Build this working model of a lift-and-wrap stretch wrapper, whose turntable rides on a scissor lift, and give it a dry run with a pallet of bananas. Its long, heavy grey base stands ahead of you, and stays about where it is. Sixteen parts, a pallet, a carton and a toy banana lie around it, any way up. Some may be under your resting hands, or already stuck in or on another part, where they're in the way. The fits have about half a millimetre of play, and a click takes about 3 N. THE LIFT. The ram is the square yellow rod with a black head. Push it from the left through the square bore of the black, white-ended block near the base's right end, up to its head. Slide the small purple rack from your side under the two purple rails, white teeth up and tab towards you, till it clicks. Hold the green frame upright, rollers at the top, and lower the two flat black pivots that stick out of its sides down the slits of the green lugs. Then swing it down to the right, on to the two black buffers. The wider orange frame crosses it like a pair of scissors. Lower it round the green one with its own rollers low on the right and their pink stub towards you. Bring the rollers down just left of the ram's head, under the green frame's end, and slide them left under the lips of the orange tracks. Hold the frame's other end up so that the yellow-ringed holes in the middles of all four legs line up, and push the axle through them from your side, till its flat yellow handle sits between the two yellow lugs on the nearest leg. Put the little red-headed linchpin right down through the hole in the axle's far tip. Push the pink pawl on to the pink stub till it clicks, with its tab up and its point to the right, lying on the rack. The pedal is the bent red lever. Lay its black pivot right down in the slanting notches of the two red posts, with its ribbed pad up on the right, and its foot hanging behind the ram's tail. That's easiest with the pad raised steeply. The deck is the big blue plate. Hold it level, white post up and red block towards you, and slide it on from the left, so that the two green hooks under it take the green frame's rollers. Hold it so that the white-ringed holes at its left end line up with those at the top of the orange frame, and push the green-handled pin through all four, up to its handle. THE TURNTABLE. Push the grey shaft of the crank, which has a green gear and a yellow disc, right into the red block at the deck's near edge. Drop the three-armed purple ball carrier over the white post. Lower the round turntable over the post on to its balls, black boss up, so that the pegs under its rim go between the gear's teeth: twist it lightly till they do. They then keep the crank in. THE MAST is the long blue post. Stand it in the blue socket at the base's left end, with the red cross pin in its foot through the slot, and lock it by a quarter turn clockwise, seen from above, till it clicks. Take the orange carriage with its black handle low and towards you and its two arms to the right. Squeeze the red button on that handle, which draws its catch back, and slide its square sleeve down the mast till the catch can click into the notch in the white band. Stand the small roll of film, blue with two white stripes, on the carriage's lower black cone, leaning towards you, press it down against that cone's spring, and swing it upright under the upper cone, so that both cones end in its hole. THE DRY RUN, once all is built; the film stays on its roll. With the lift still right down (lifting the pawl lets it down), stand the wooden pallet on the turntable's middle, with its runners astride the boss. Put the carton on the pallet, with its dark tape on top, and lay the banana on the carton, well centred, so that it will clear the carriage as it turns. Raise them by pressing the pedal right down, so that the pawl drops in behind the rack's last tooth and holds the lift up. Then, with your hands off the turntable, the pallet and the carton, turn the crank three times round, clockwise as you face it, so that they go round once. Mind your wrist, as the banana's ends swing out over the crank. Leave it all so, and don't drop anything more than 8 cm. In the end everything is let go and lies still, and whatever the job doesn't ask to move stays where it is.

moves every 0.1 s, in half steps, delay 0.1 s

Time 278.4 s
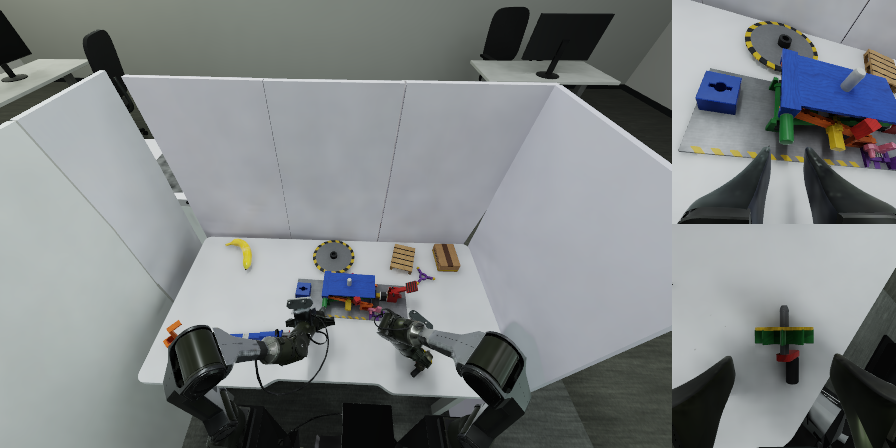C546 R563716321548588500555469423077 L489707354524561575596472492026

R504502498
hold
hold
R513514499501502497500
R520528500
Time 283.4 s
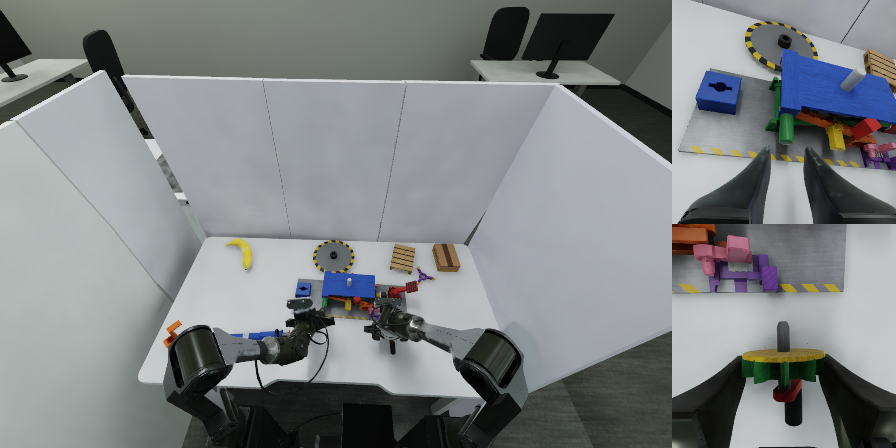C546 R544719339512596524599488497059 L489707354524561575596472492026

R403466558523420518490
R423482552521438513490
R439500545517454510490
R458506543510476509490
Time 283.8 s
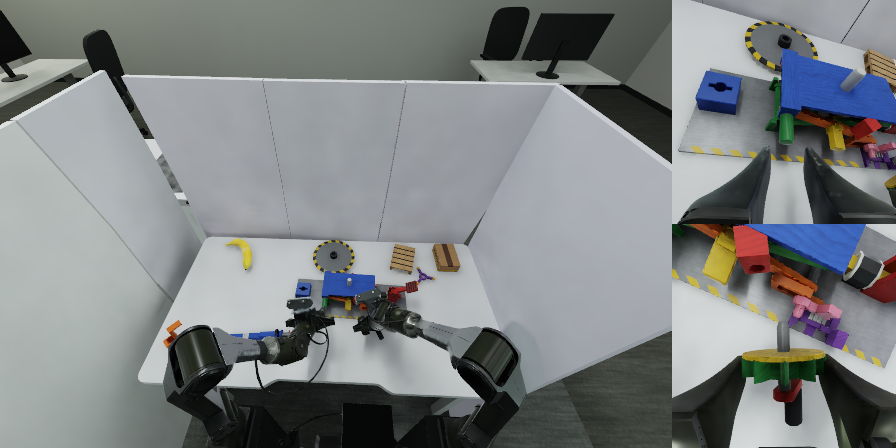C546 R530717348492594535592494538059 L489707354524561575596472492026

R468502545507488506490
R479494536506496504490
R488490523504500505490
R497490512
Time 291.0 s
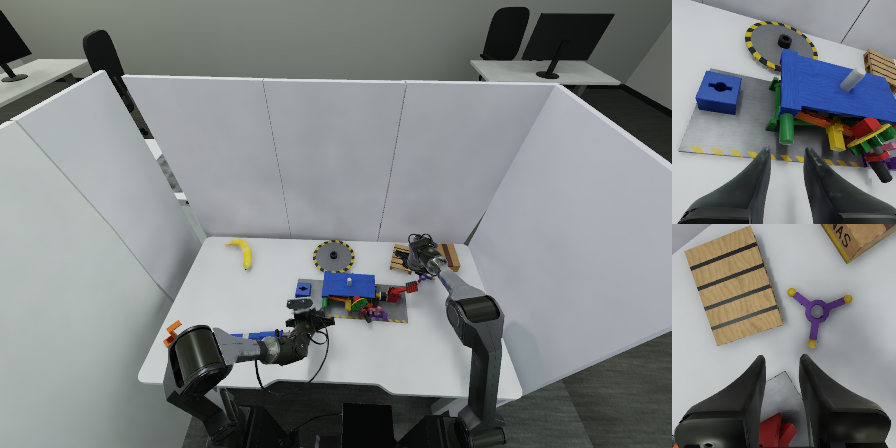C546 R575712394514595529580506441026 L488707354524561575596472492026

R538538487487520501500
R515516489492510501500
R505502491496504500500
R500502491
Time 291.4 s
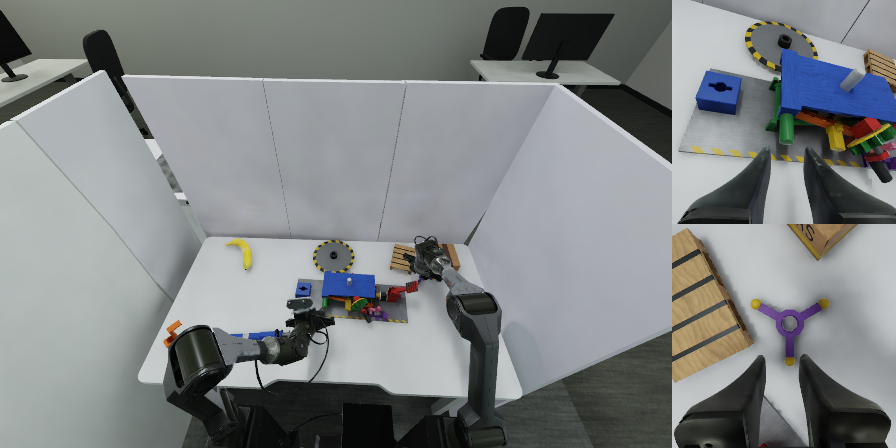C546 R582719394517596523574504432026 L488707354524561575596472492026

R500502489
R500502489
R500502491
R499502494
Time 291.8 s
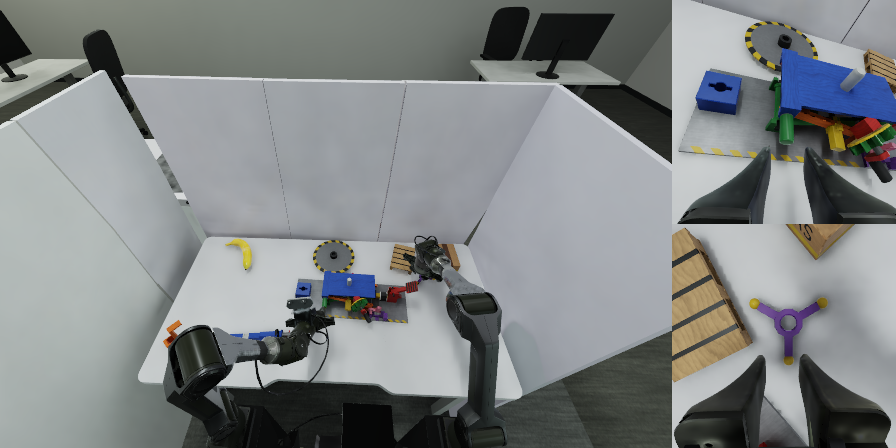C546 R582719393517596522573503432026 L488707354524561575596472492026

R498502496
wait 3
R502520499
R503536501497500499500
R504540500
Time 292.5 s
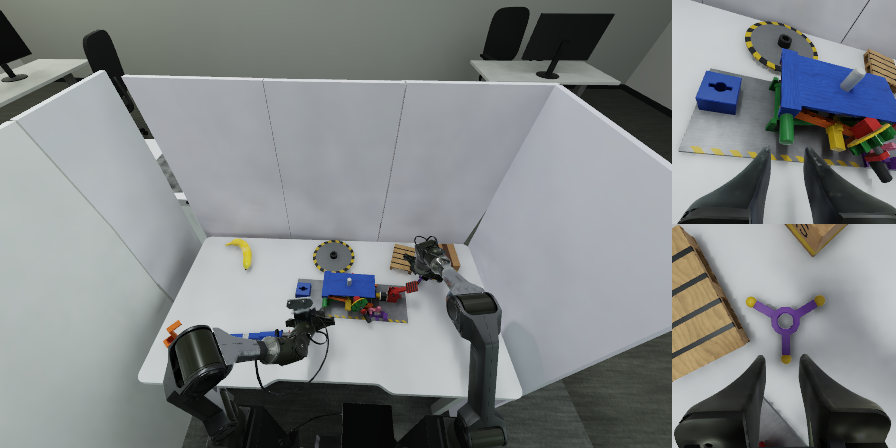C546 R582720392517596520573501431026 L488707354524561575596472492026

R506540504
R509532509
R509526511
R509520509
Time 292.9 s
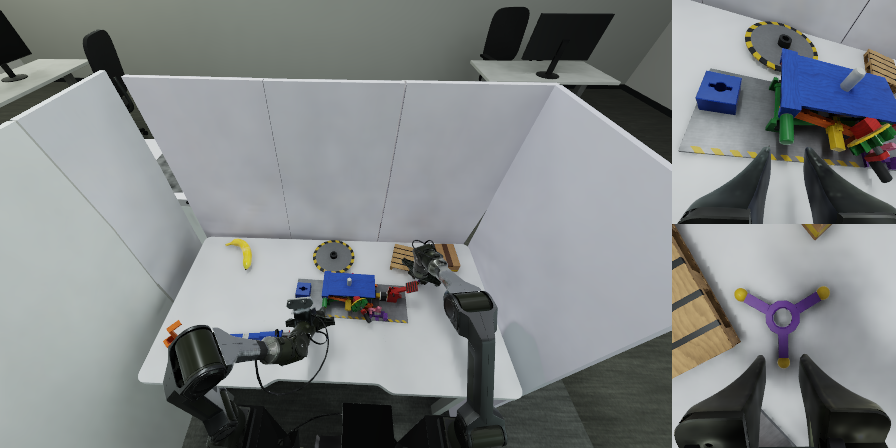C546 R581726392517597518572500431026 L488707354524561575596472492026

R509518509502500499495
R510518509502500499495
R511520510
R510518513
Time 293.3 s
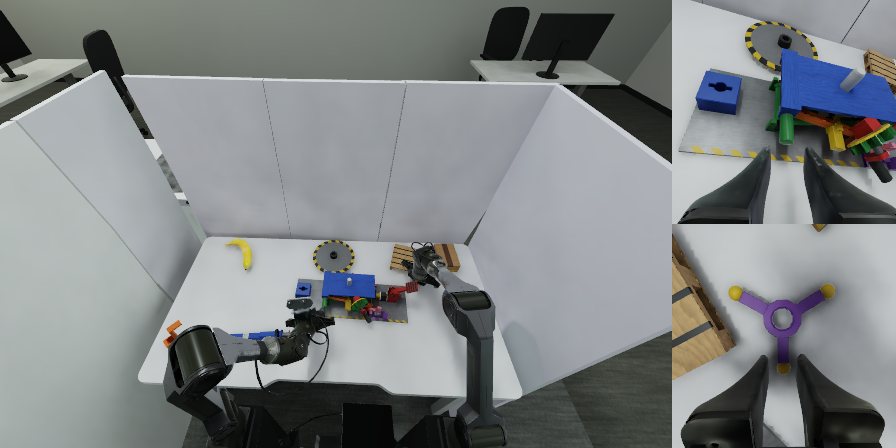C546 R582729392517597517572500431022 L488707354524561575596472492026

R510510513
R508504512
R508500512
R508498512
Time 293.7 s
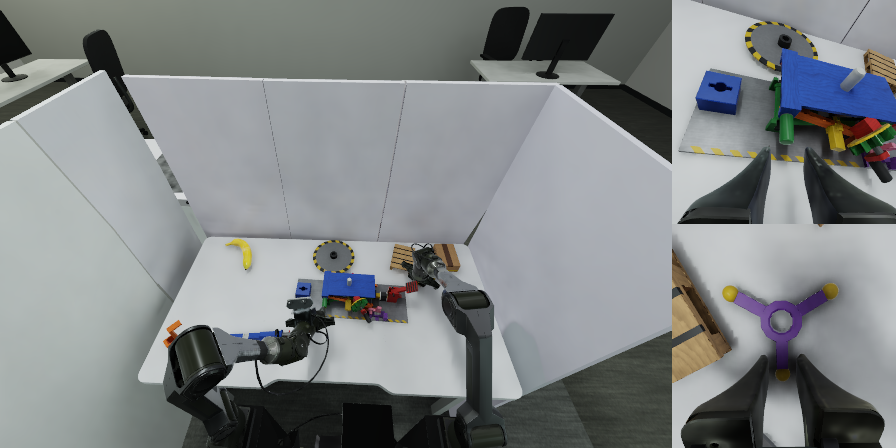C546 R582731392517597517572500431022 L488707354524561575596472492026

R508498512
R508498512
R507498510
R505500506
R503500503
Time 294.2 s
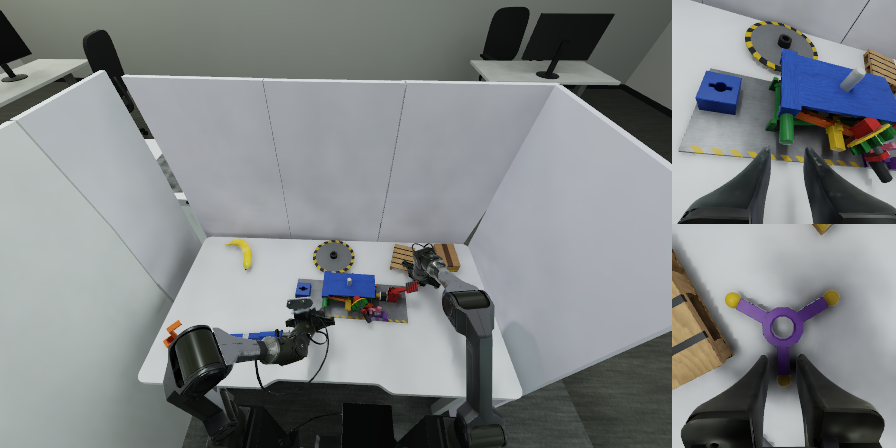C546 R583731393517597519572501431022 L488707354524561575596472492026

hold
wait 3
R502500504
R505500506
R504500505
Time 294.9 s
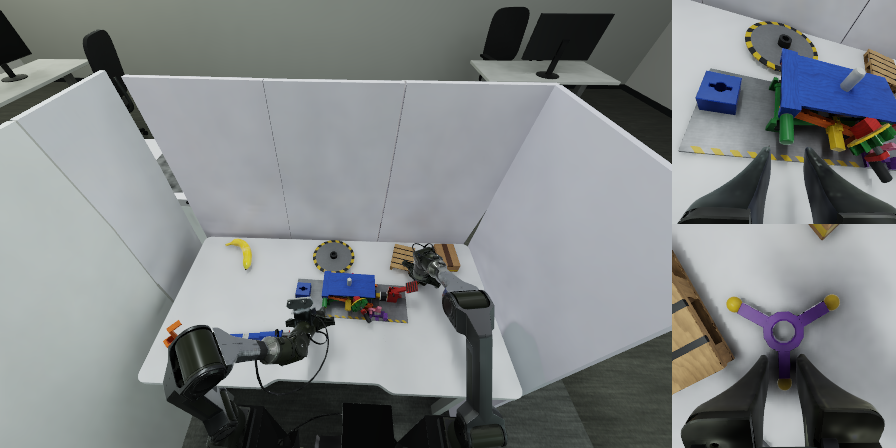C546 R583731394517597520572501431022 L488707354524561575596472492026

hold
R501500497497500499479
R501500497497500499479
R500500496497500499492
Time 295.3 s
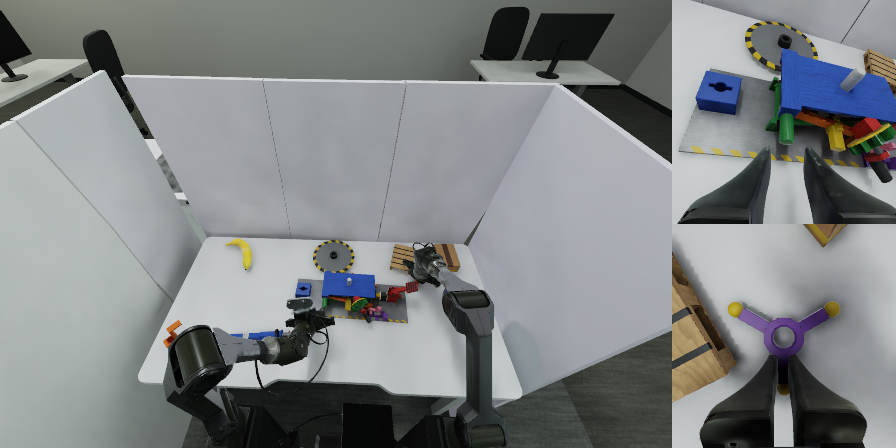C546 R584731395517596520572502431009 L488707354524561575596472492026

R500500496500498500493
R501500497500498500493
hold
R500500496
R500500496
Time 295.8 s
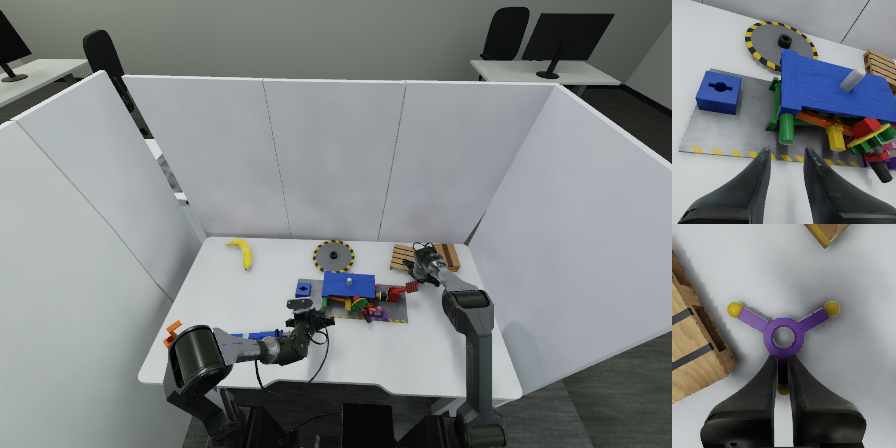C546 R584731395517596520572502431009 L488707354524561575596472492026

R500500496
hold
hold
hold
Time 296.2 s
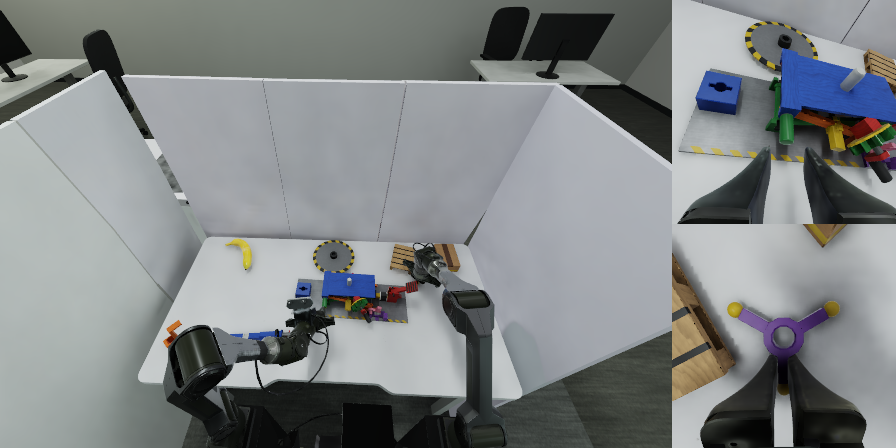C546 R584731395517596520572501431009 L488707354524561575596472492026

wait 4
R498474501
R496448500
R472420510504490500493
R449400523510480502493
R408390530515464504493
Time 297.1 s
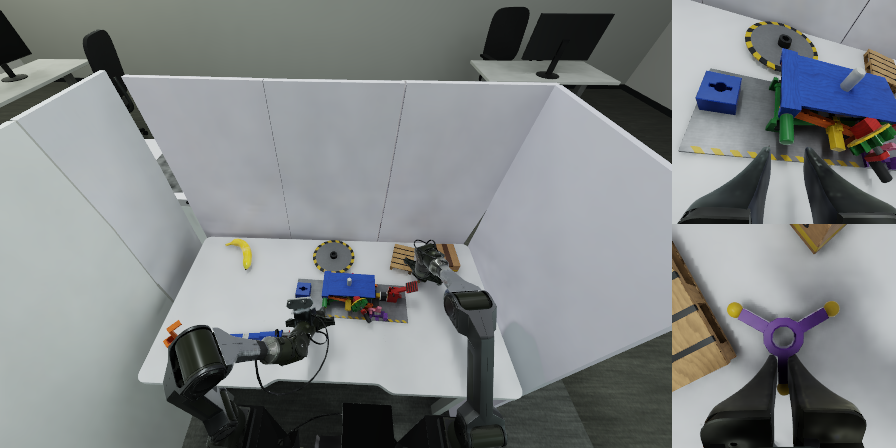C546 R583725394518596520574500433009 L488707354524561575596472492026

R380388530518454505493
R361392516518446505493
R354396506515440504493
R351406490512436503493
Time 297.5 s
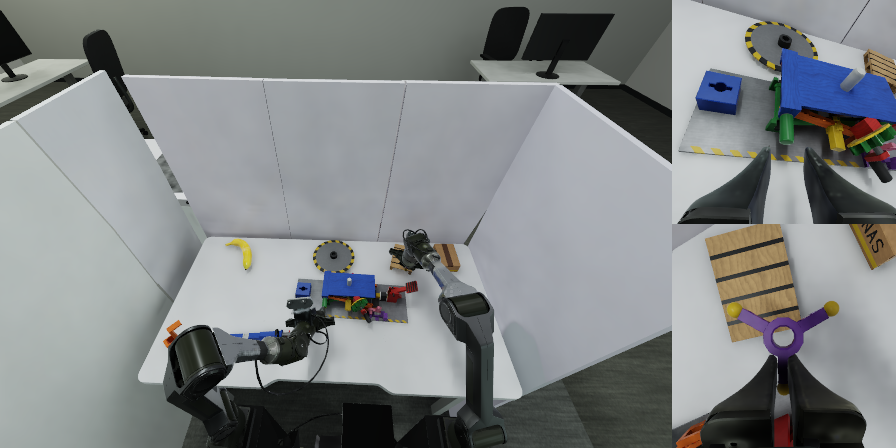C546 R563707398509595531591505458009 L488707354524561575596472492026

R350414477510434502493
R348428458504430500493
R347438448502428499493
R354456427497426497493
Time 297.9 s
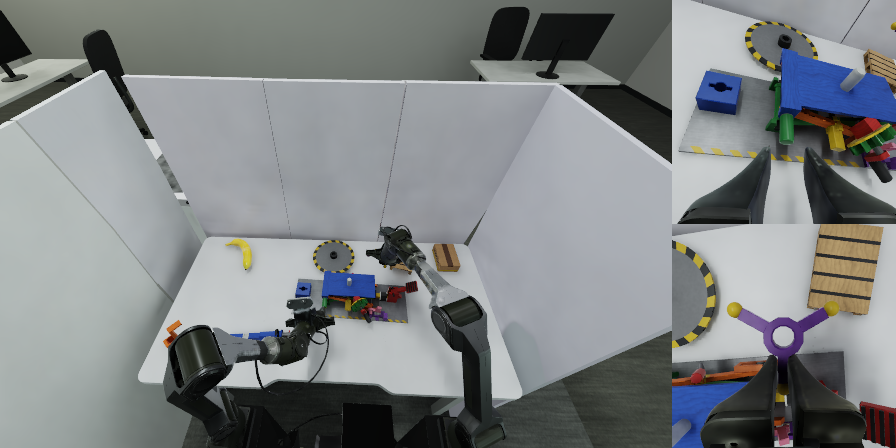C546 R543698393499594534599505491009 L488707354524561575596472492026

R360472412494426496493
R381490406491432495493
R399504407489440494493
R436520435492460497493
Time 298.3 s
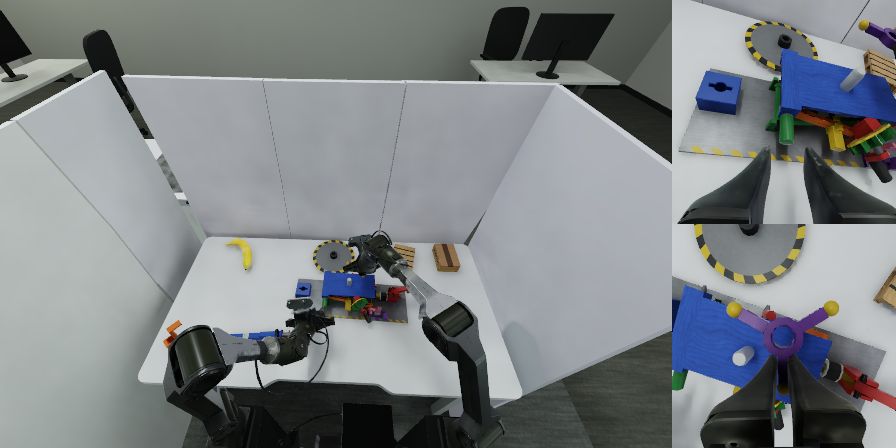C546 R522696380490596527595502531009 L488707354524561575596472492026

R463526462496478500493
R480516485499492503493
R486500502502498505493
R488490508505500506493
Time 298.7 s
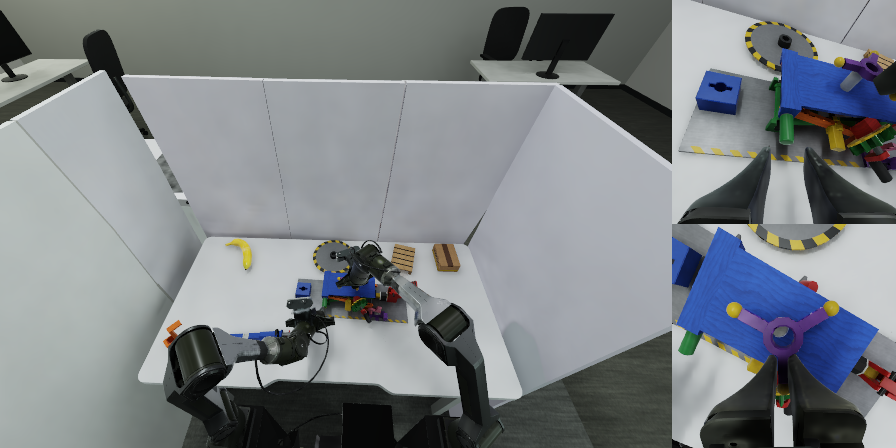C546 R518700373490597520590500543009 L488707354524561575596472492026

R488490508504500505493
R488490508504500505493
R488490508502500505493
R488490508502500505493
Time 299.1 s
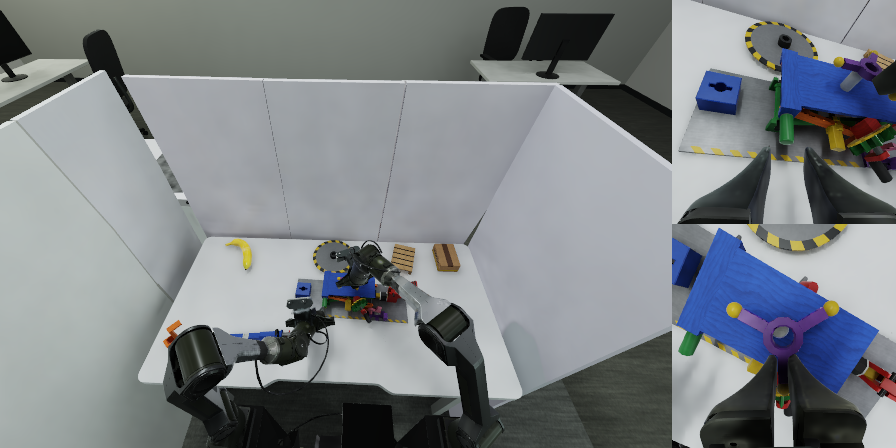C546 R517700373490597520590500543009 L488707354524561575596472492026

R492492506
R495496502
hold
hold
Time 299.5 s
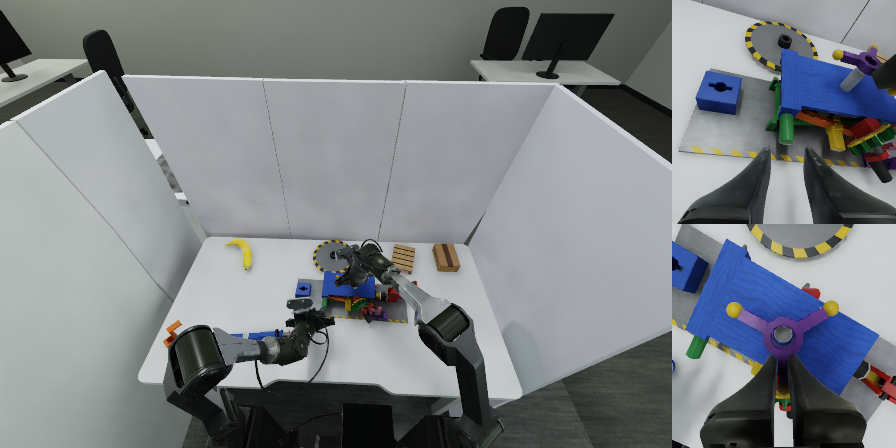C546 R516699373488597521590502543009 L488707354524561575596472492026

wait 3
R500508500
R500514500
R500514500
R502518499
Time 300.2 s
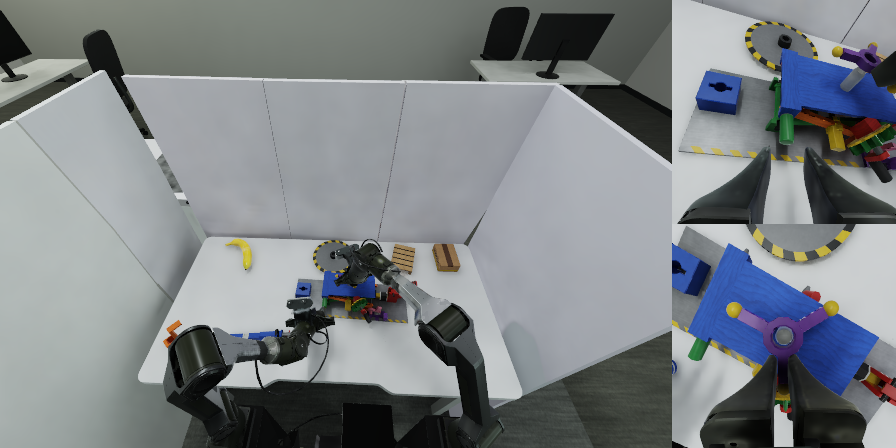C546 R516699374487597522590502543009 L488707354524561575596472492026

R503524497
R503524497
R503526497
R503528497
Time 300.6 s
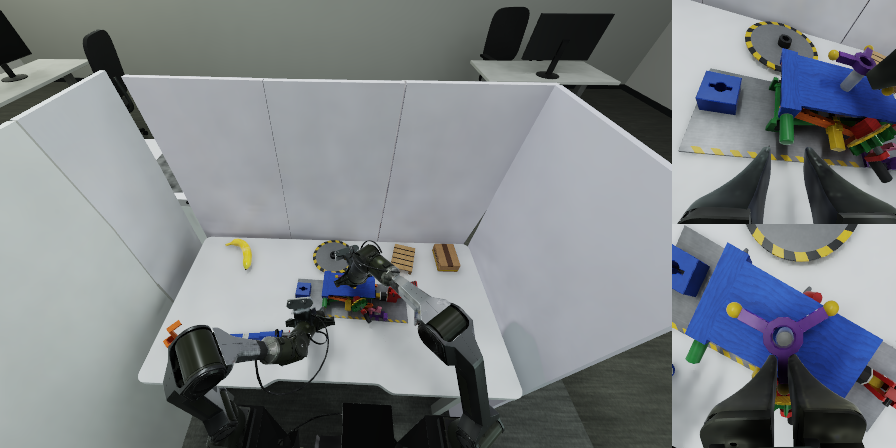C546 R516701374487597523590502543009 L488707354524561575596472492026

R503526497
R505530496
R507536492
R507538492
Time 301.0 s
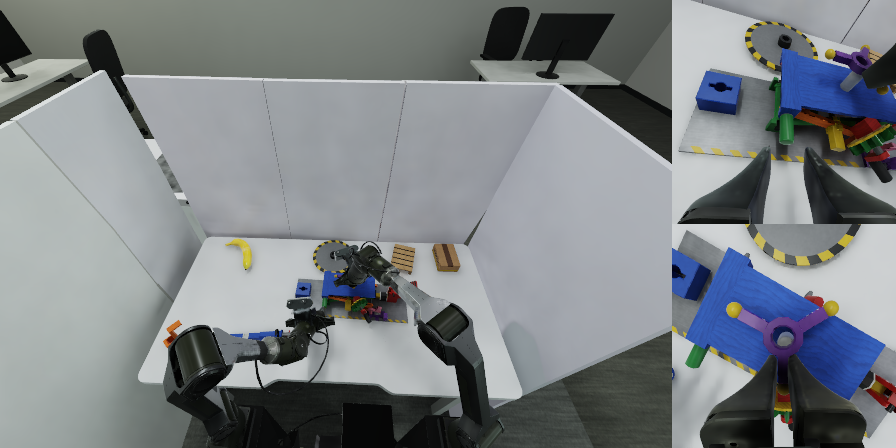C546 R515701375485596524590503544009 L488707354524561575596472492026

R500500500500500500493
hold
R502504499
R501506497
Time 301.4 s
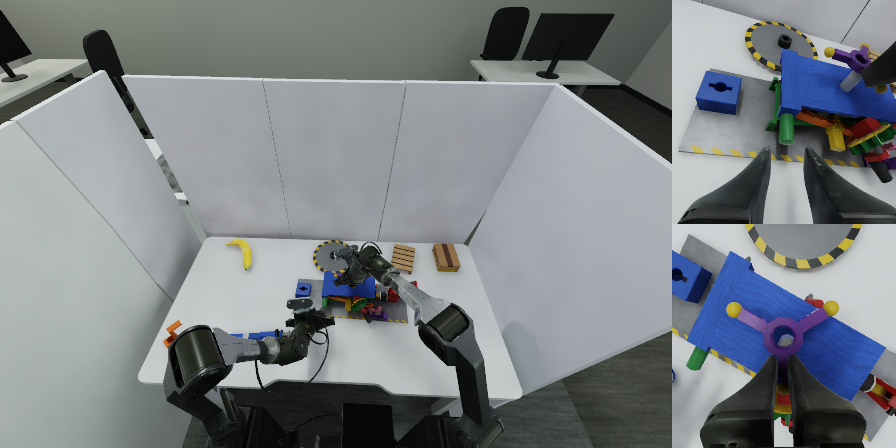C546 R515701375485596525590503544009 L488707354524561575596472492026

R503506497
R505506496
R503506497
R506504493
R507500490
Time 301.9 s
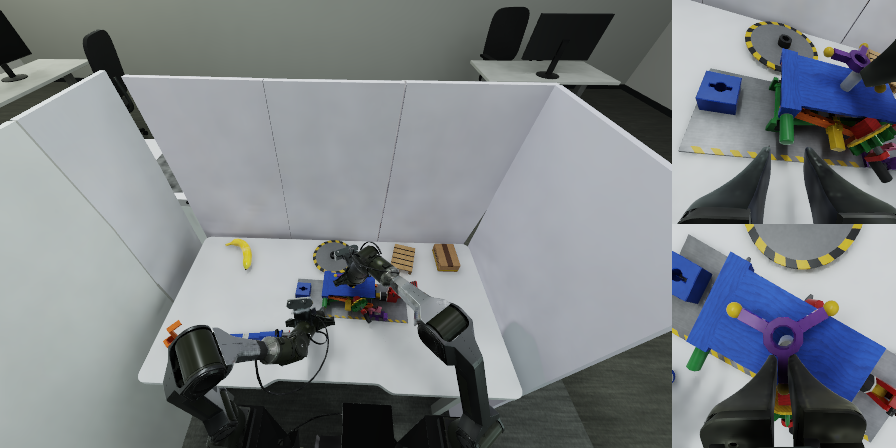C546 R515701375485596525590503544009 L488707354524561575596472492026

R512500488
R515500485
R517500484
R510500489
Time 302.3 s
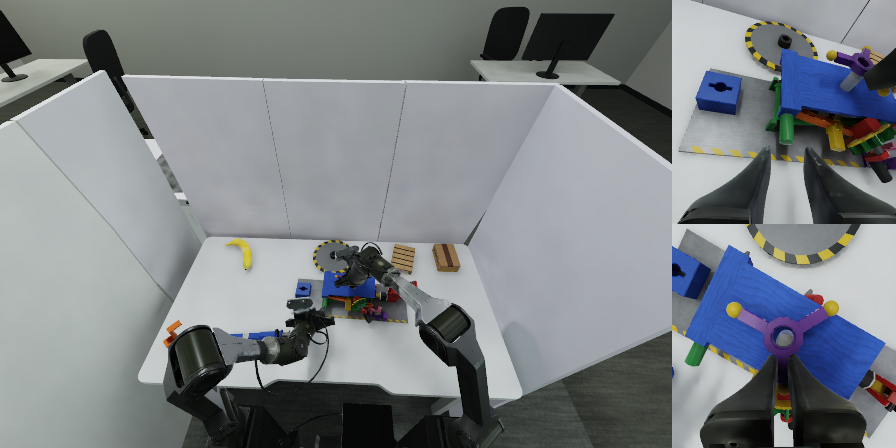C546 R516701374486596524590503544009 L488707354524561575596472492026

R506500495
R502494499
R502494499
R502494499
R502494499
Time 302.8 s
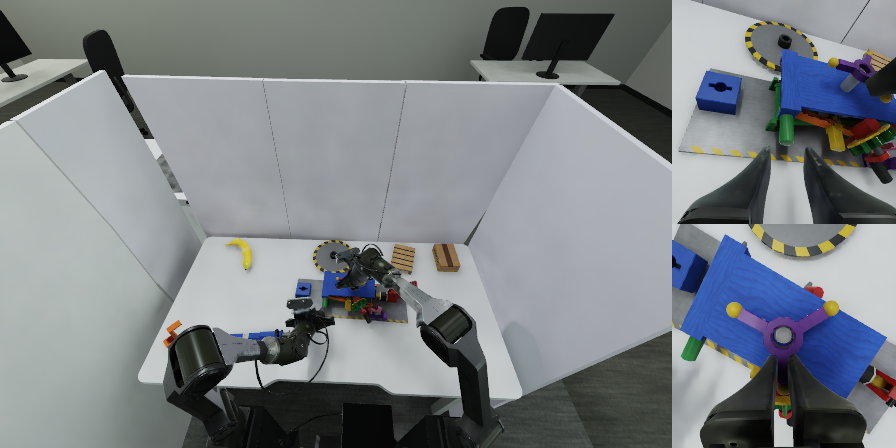C546 R516702373486596523590502544009 L488707354524561575596472492026

R502494499
R501496502
hold
hold
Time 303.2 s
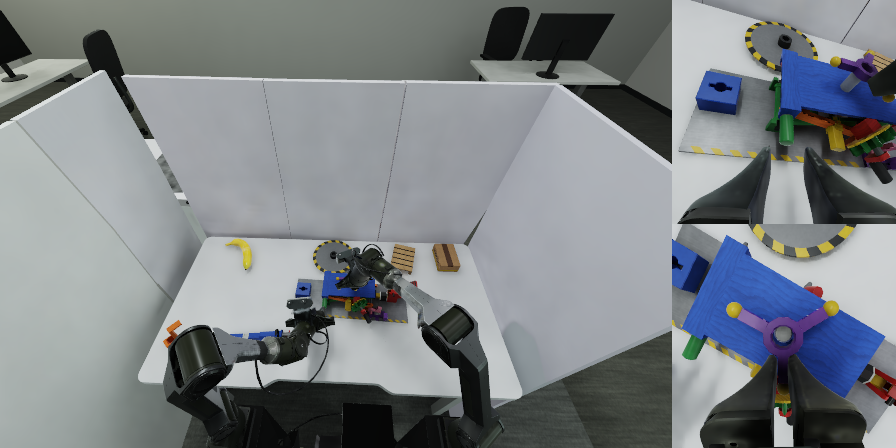C546 R517701373486596524590503544009 L488707354524561575596472492026

hold
R501504502
R501510502
R501514502
R503516501
R502520499
R502520499
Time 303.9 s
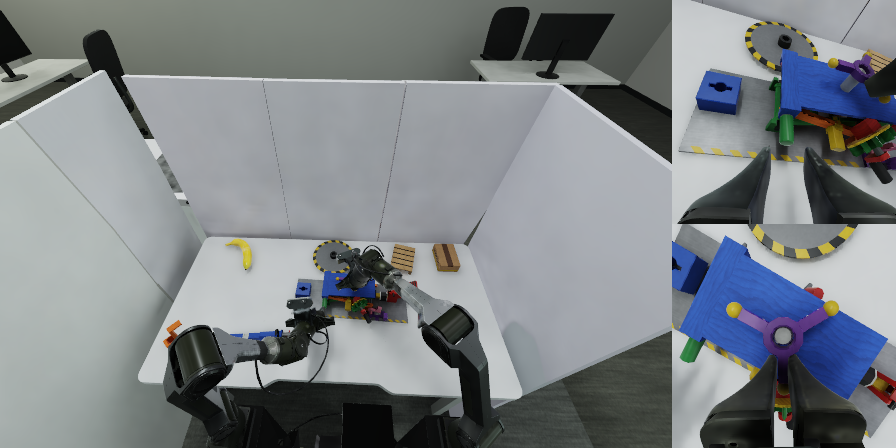C546 R516703373485596525590503544009 L488707354524561575596472492026

R502522499
R502522499
R502524499
R502526499
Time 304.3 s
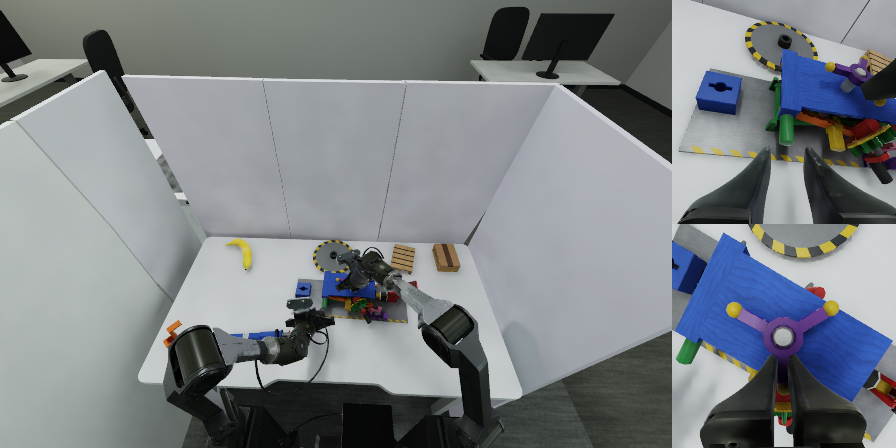C546 R516704373484596525590503544009 L488707354524561575596472492026

R502530499
R502530499
R502526499
R502520499
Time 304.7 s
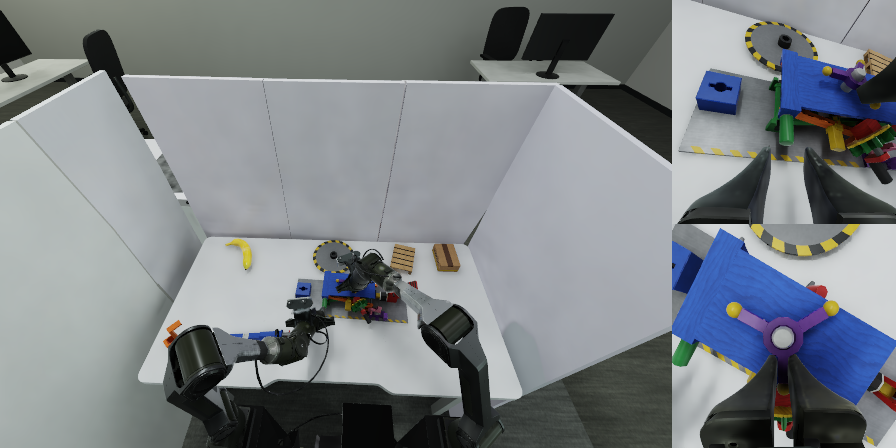C546 R516706373484595525590503544009 L488707354524561575596472492026

R502518499
R502516499
R502514499
R502508499
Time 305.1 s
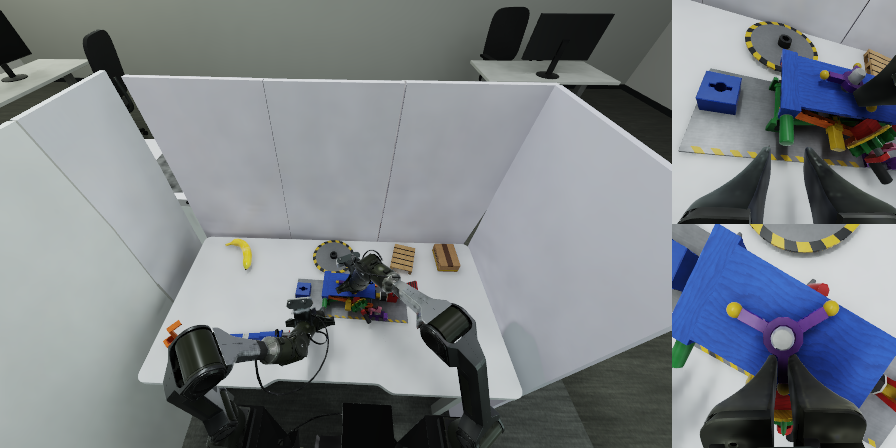C546 R516708373485596525590503544009 L488707354524561575596472492026

R502504499
hold
hold
R501500497500500500514 L488484516506508499500
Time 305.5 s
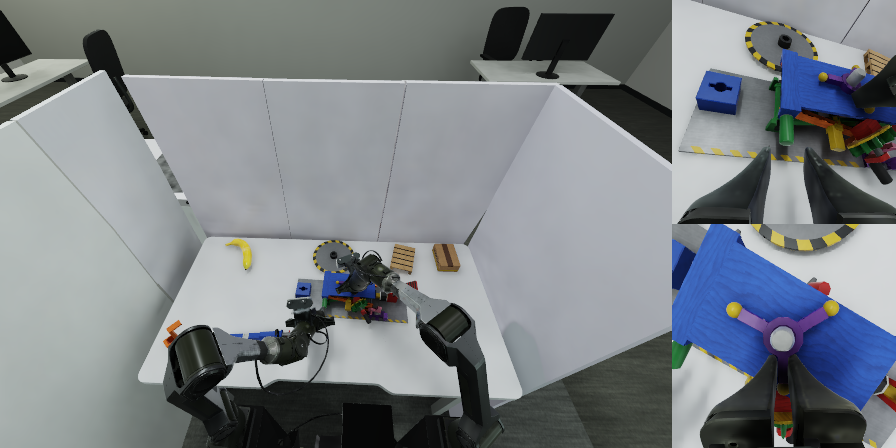C546 R516708373485596524590503544009 L488707354524561575596472492026

R501500497500500500511 L477470532513514501500
R505472491502498499508 L467460543518520505500
R507442486504496500500 L466460546517526510500
R512432477519474503500 L469462549513528514500
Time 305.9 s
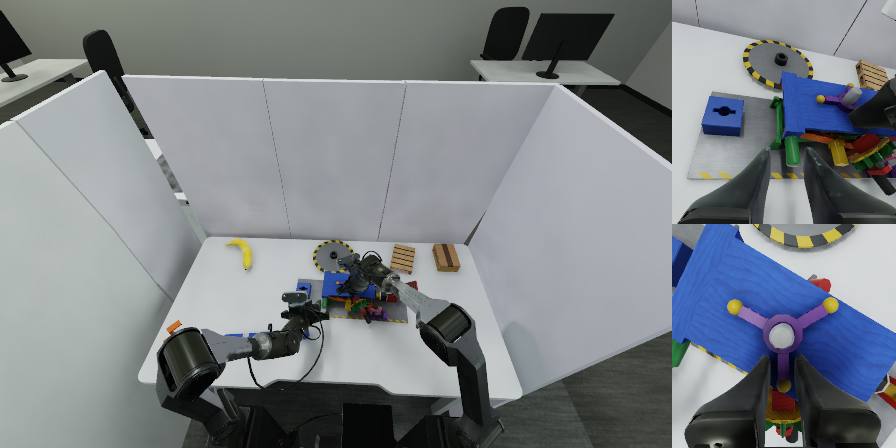C546 R517708372485596524590503544019 L485702359529555578595474483026

R515430476532454503500 L475466553508528518500
R518444472547436501500 L486468572499524518511
R515454474555428502500 L494466590491518515511
R513462470560428497507 L503474604483510510514
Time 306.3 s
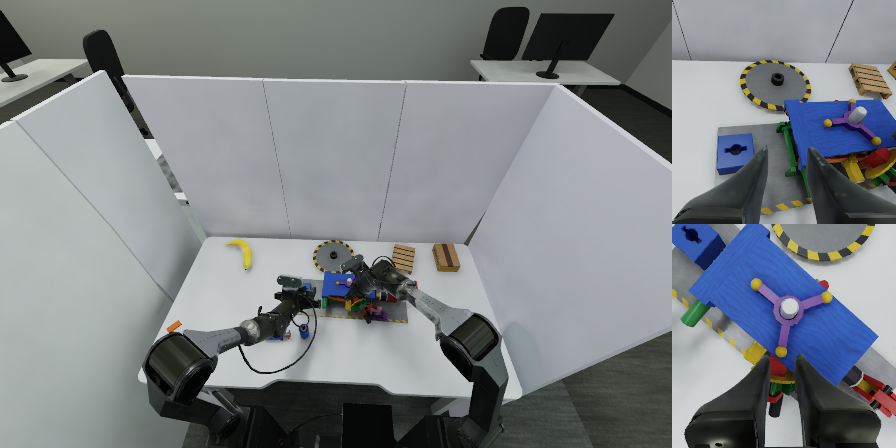C546 R521699366476590535573493568019 L481695372536555575593483468036

R511468466563428494507 L504486608475504509509
R503480463560442497523 L509500608471502509507
R494490463555452502520 L512508606471504509500
R489496466545468508532 L523524601474510511500
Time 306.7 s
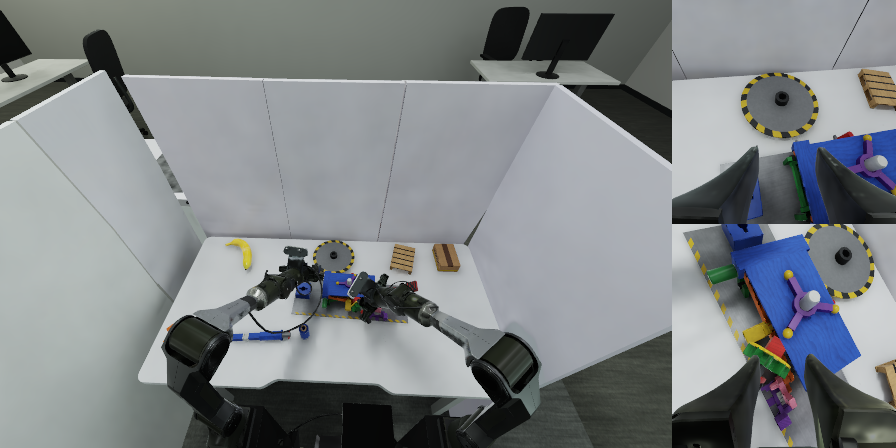C546 R524699360465580548548471583040 L483692388535564569593483468045

R486498464538476511523 L532536597478512514500
R486498463533482514533 L537554588482514519500
R486498458533484514522 L540566581484514523500
R487500456539474504512 L541578572486512524500
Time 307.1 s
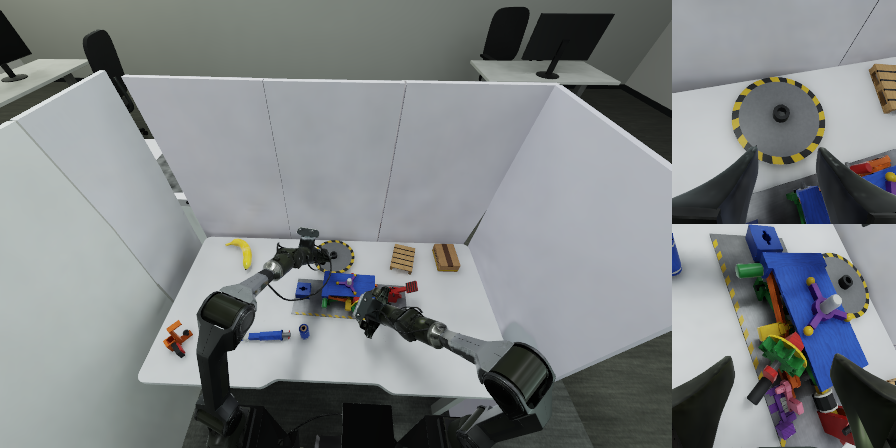C546 R523702352453568557538457582088 L490699407534574558592487463046

R489502455546466495500 L538586566489512525500
R484510459555454480500 L534580551491510524500
R478518461560446469500 L525572541492508521500
R475530463562442461500 L512544523495504513500
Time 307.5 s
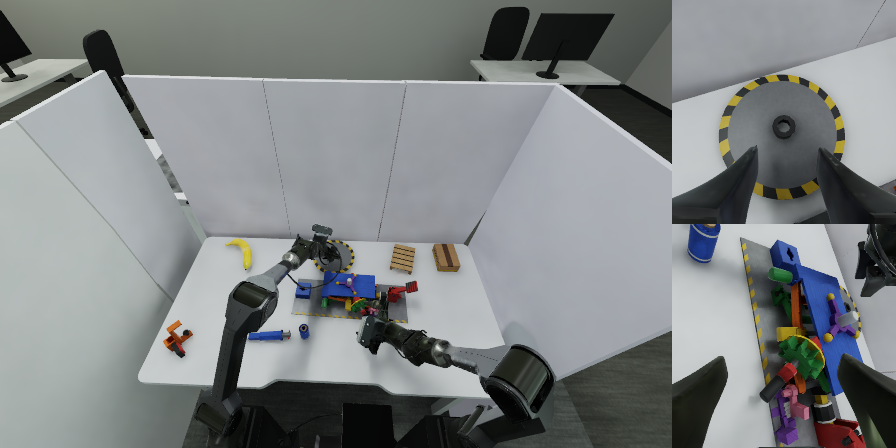C546 R522706344445557561516435575089 L496713416528580553590497457046

R476538460558444459500 L502520510497502508500
R480530465549454467500 L499506503
R482520471539462474500
R487508482525478487500
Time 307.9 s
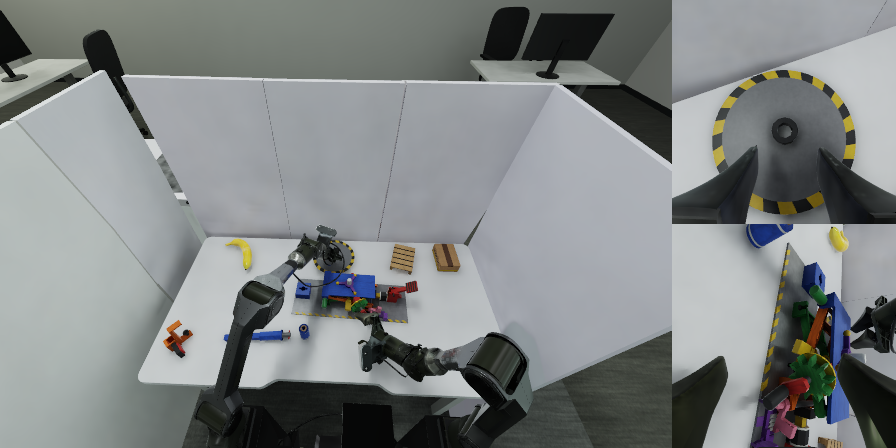C546 R520712339440553561483418555089 L496715418526581552590499456046

R489500490515486493500
R491498495506494499500
R494498496
R494498496
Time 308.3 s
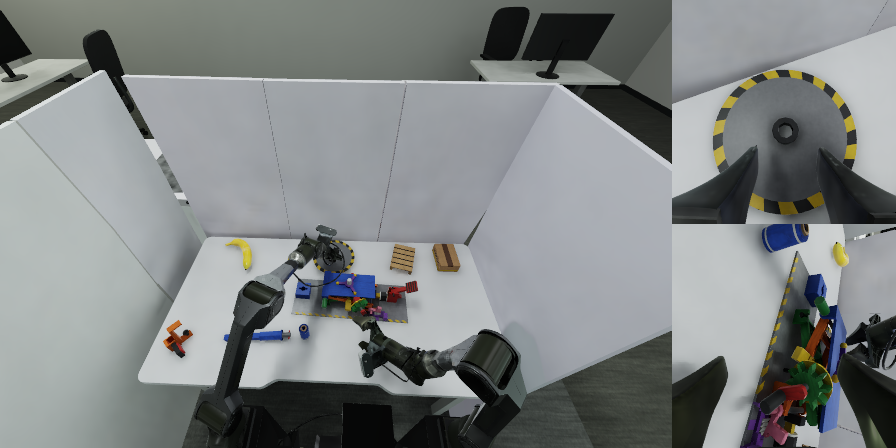C546 R520712338439551561479416549089 L496716417525582551590499457046

R494498496
R495498498
R497500497
hold
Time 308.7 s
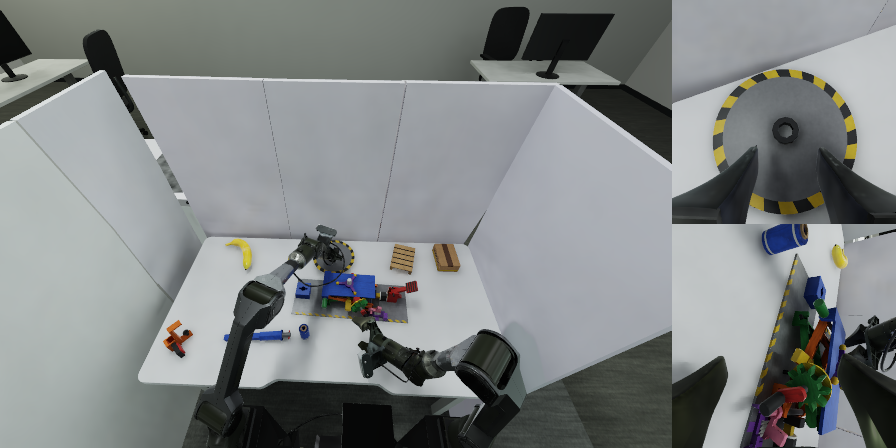C546 R519712338438551560478415549089 L496716417525582551590499457046

hold
hold
hold
L506518513
L511534526
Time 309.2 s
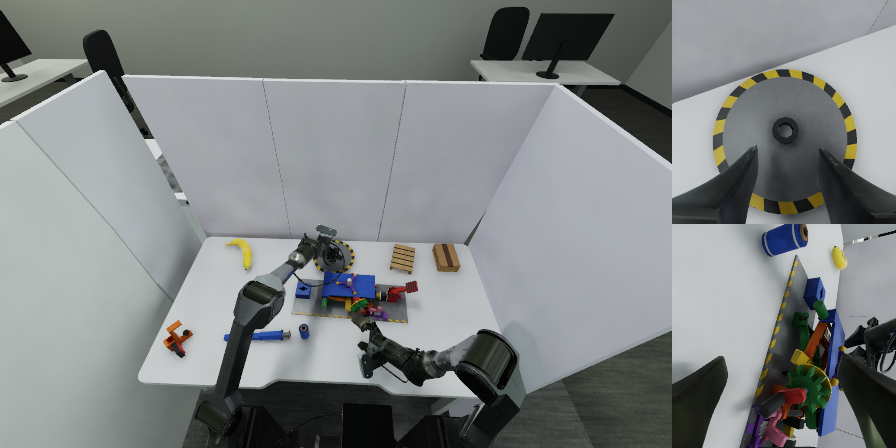C546 R519712337438550560478415549089 L496716418525582552590499457046

L511538524
L509538520
L508530518
L508524518
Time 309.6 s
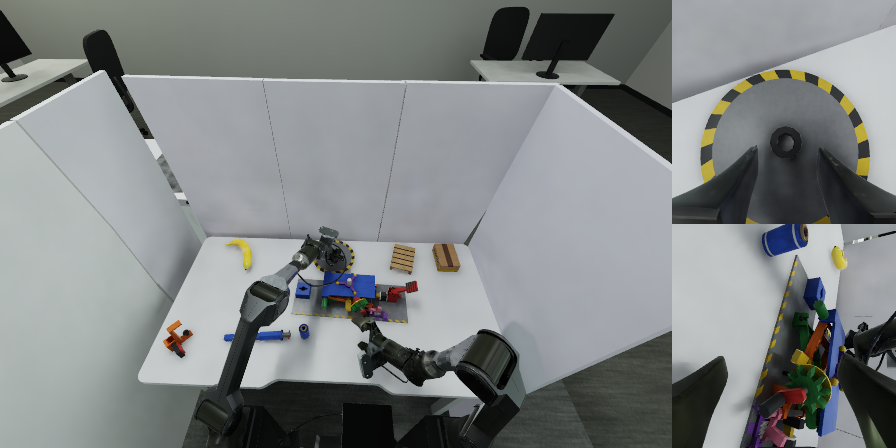C546 R519712337438550560478415549089 L498723422525582551590499457046

L507520515
L505516511
L503514512
L503514512
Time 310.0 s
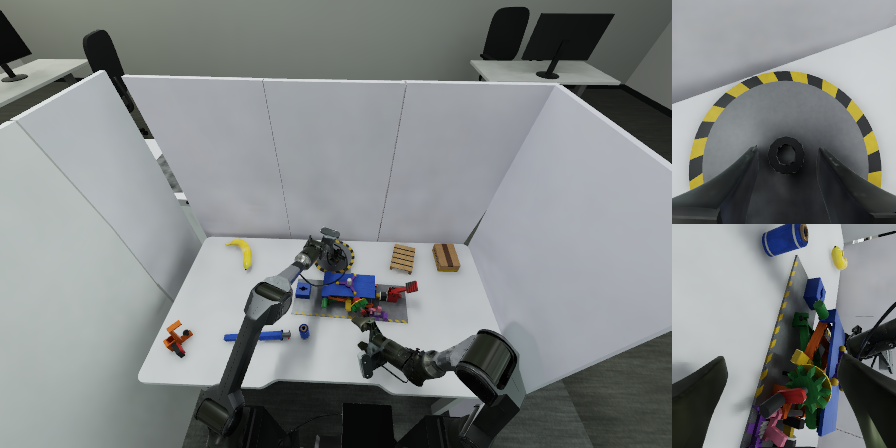C546 R519712337438550560478415549089 L499726424525582551590499457046

L504514509
L504514509
L502508505
hold
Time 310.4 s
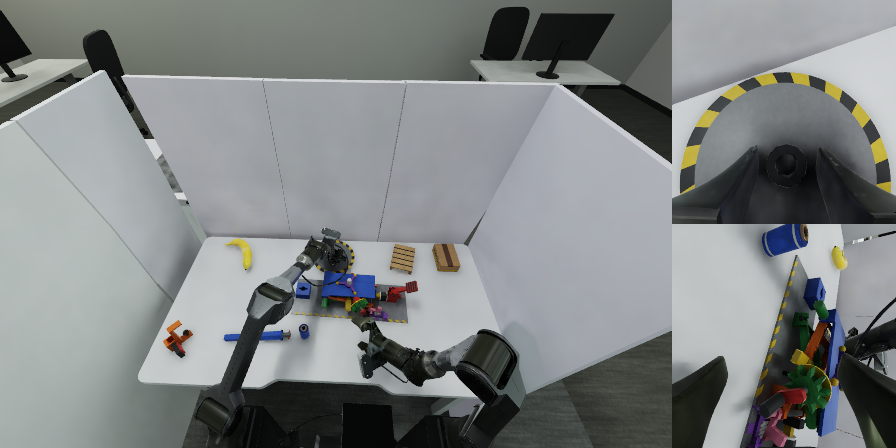C546 R519712337438550560478415549089 L500728425525582551590499457046

L498500501500500500471
L498498501500500500471
L498498501500500500483
L500498500500500500488
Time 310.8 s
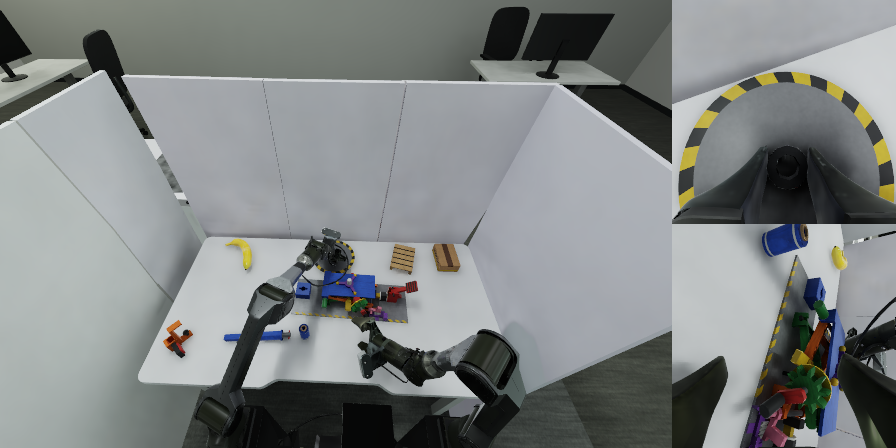C546 R519712337438550560478415549089 L500728426525582551590499457031

L500498500500500500488
L500498500500500500488
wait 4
R500490500500500500505 L497472499
R500480500500500500505 L497446497
R500472500500500500507 L497420493
R500466500500500500505 L498396495
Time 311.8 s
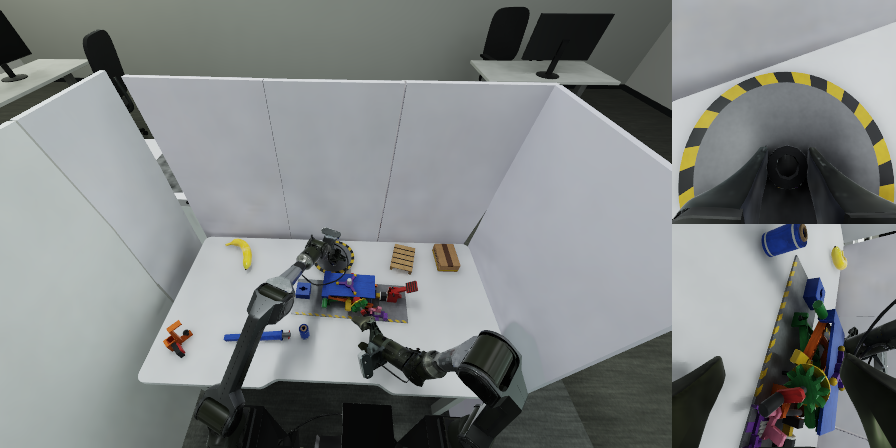C546 R519711337438551560478416549096 L499725424524584549590499457031

R499472503 L498412501505500498490
R497474503 L498414496
R495472504 L500414489
R496470506 L498416486
